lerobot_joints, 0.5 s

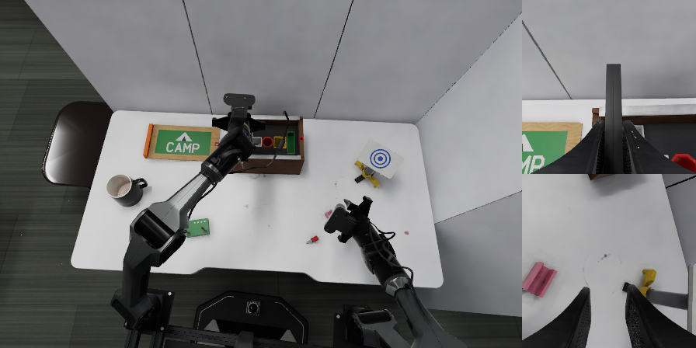R joints 12 73 -27 -16 4 -47, 307 -250 150, 71 13 -69, 68 -36 63, 24. L joints -34 123 -115 42 52 -51, 534 79 251, 77 10 -63, 5 -99 -10, 12. Camera 52 -18 996, 37 3 -93, 7 -100 0
{"right_j1.pos": 12.0, "right_j2.pos": 73.0, "right_j3.pos": -27.3, "right_j4.pos": -15.6, "right_j5.pos": 4.2, "right_j6.pos": -46.7, "right_grip.pos": 24, "left_j1.pos": -34.3, "left_j2.pos": 122.6, "left_j3.pos": -115.2, "left_j4.pos": 42.3, "left_j5.pos": 52.2, "left_j6.pos": -50.9, "left_grip.pos": 12}

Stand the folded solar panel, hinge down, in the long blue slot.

{"right_j1.pos": 11.9, "right_j2.pos": 73.1, "right_j3.pos": -27.2, "right_j4.pos": -15.9, "right_j5.pos": 5.2, "right_j6.pos": -45.7, "right_grip.pos": 26, "left_j1.pos": -34.6, "left_j2.pos": 122.7, "left_j3.pos": -114.5, "left_j4.pos": 43.3, "left_j5.pos": 52.2, "left_j6.pos": -51.7, "left_grip.pos": 0}
